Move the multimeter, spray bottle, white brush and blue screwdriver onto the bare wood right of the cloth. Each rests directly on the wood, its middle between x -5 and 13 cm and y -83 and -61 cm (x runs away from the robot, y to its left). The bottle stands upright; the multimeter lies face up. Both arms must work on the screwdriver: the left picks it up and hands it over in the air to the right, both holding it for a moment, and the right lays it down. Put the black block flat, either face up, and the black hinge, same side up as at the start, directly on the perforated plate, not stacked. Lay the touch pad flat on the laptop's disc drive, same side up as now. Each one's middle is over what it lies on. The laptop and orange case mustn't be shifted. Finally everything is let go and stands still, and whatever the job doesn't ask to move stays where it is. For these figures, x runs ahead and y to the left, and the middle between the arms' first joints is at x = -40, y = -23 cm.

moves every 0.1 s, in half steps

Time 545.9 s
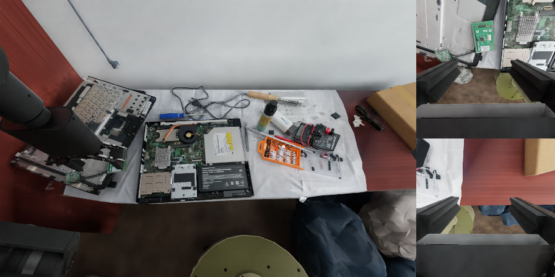C561 R654607299502600499600498504079e680569258 L441607288499600498600501507079e427572246

R494504504500496500500e496502500
R481510511502486498500e484504505
R461520520502472496500e470508506
R442530529504458496500e457510510
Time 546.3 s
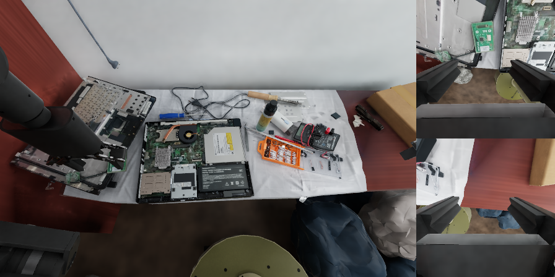C561 R648611302503600501598497520079e676570259 L441607288499600498600501507079e427572246

R428534536506448494500e447512509
R418536537509442490500e439512509
R410534539511438489500e435510508
R408530537511436487500e436508506
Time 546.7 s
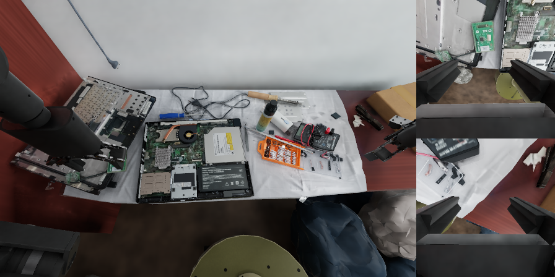C561 R630619309508599510578488562079e664573260 L441607288499600498600501507079e427572246

R410522535513438487500e438504504
R416514533513442487500e442502503
R428508528511450487500e450500503
R445504519509464488500e462498502
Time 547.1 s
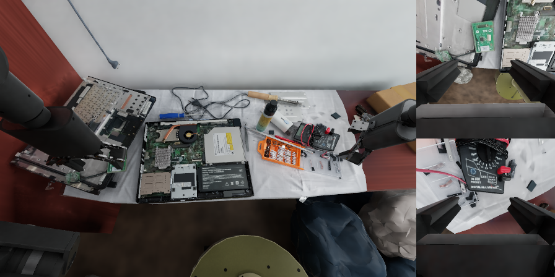C561 R614623315510597521548477585079e653574260 L441607288499600498600501507079e427572246

R469500512506480492500e478498501
R492498508502492496500e492498502
R502498504
R502498502
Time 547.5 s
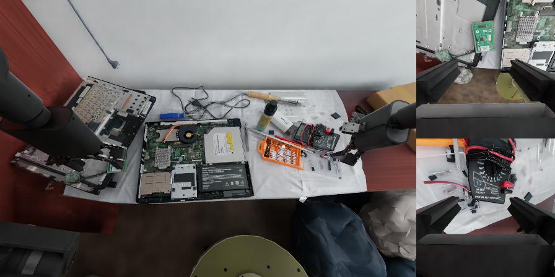C561 R609623316511596524538473588079e650574260 L441607288499600498600501507079e427572246

R502498502
R504498502
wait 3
R504510506
R505520510502502500500
R505524510
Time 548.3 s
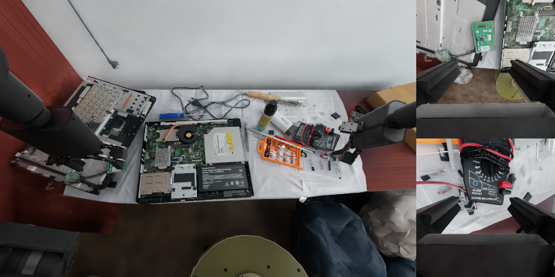C561 R610625317511596525539473588079e650575260 L441607288499600498600501507079e427572246

R506518508
R506518508
R504524508
R504520506
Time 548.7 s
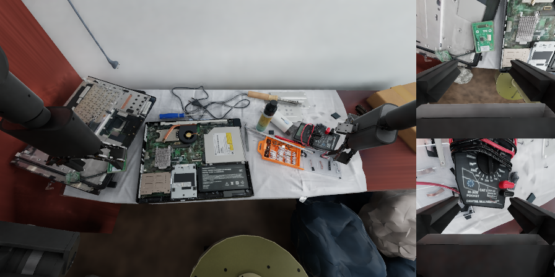C561 R611630320511596525539472588079e652576259 L441607288499600498600501507079e427572246

R505510510500494500500
R507504514500488500500
R507500516500488500500
R507500518500488500500
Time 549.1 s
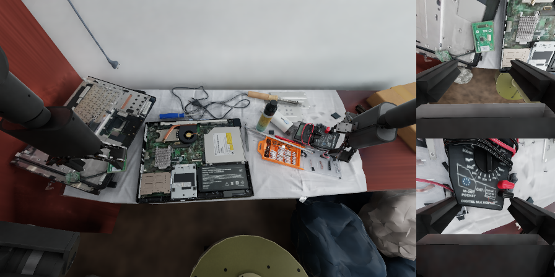C561 R612631322509596526531472591079e654575259 L441607288499600498600501507079e427572246

R507500518500488500500
R507500516500488500500
R507502516500488500500
R507502516500490500500
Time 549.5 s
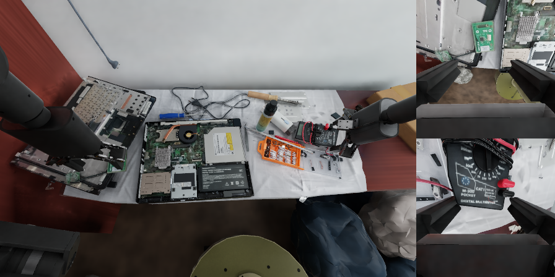C561 R614631326507596527523472593079e656574260 L441607288499600498600501507079e427572246

R505506512
R504512506
R502514504
R500514504
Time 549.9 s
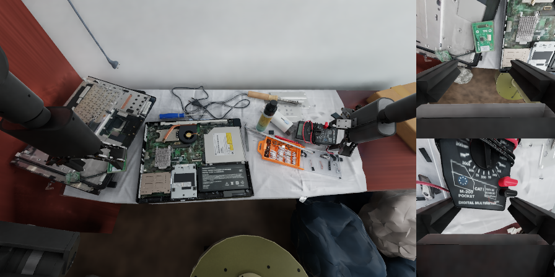C561 R614634328506596527522472594079e657574260 L441607288499600498600501507079e427572246

R500510504
R502508502
R500506500
hold
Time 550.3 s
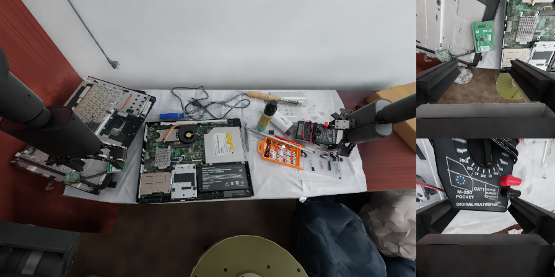C561 R615635328507596527522472594079e657575259 L441607288499600498600501507079e427572246

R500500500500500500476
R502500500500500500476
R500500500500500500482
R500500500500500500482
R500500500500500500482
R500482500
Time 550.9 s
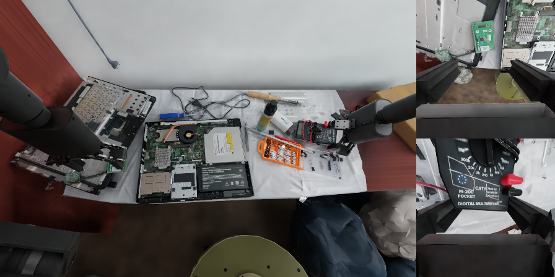C561 R615635328507596527522472594073e657574260 L441607288499600498600501507079e427572246

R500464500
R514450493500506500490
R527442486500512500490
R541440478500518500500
